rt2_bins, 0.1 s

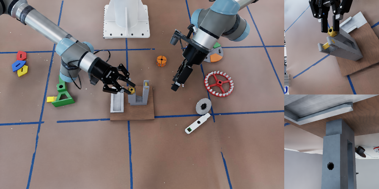R 524 0 151, 52 82 -25, -84 54 -1, 36. L 546 165 200, 47 -45 -76, -72 30 -62, 88. Camera 863 -5 804, -43 7 -90, 7 100 4

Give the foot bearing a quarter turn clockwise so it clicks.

0 125 123 139 128 128 128 136 128 128 128 128 128 128 2
